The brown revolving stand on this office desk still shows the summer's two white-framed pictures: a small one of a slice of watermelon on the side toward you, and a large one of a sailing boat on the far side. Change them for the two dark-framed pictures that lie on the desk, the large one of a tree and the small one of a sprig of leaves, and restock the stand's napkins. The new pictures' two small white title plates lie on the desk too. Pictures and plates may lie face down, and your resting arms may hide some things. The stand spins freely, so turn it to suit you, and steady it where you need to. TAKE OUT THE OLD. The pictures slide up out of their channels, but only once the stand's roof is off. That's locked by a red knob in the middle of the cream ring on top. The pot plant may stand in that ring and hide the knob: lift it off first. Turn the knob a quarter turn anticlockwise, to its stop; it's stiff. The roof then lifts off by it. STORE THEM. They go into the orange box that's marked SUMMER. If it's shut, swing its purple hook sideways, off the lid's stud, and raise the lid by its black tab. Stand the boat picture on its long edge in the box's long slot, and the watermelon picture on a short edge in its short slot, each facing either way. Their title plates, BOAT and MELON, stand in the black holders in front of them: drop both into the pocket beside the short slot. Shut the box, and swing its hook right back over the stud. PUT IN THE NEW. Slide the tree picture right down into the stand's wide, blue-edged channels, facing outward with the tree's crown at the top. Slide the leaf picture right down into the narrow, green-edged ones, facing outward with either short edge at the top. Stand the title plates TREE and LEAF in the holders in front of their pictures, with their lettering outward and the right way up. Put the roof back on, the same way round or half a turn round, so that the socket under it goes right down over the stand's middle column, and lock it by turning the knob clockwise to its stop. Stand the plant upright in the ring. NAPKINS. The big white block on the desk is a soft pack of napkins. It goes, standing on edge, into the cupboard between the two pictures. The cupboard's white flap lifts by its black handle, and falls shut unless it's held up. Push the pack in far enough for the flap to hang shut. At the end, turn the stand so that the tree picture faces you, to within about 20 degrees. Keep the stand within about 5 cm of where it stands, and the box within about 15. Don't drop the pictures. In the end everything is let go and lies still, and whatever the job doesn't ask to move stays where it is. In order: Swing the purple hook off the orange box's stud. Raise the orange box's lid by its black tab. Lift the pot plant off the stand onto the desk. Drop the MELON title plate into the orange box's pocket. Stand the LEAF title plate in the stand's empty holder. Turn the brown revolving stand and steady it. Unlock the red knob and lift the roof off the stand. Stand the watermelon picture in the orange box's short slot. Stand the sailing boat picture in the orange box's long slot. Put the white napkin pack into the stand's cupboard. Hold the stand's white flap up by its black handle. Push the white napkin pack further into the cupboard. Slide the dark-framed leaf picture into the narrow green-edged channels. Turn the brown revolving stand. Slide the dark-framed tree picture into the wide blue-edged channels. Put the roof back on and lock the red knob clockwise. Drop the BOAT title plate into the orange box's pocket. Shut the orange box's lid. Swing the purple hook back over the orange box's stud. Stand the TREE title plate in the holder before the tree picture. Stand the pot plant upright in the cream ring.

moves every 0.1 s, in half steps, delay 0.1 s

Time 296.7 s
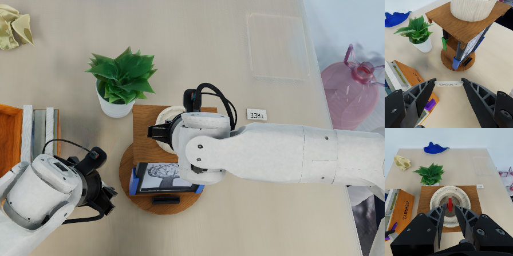C561 R533729366499583555600499503019e608657318 L495749344535583543577500436056e425698255

L470496505496514504490
L470498505497514506490
L469500506497518506490
L466502506497520506490
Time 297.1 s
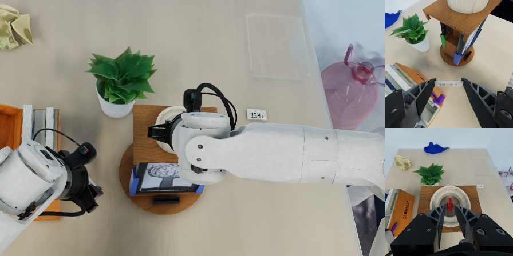C561 R533729366499583555600499503019e608657318 L489749344537586535566501425056e425695255

L473500508499514504490
L477500506497514503490
L475502506497518506490
L470504508497520506490
